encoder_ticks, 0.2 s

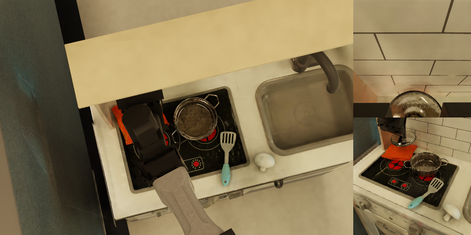R joints 14 106 66 2 11 9, 473 94 79, 79 0 -61, 0 -100 0, 13. Camera 191 89 1438, 18 -4 -98, -24 -97 0
2212,3258,2796,2070,2174,2149,13

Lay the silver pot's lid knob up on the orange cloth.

2219,3294,2802,2069,2182,2160,0
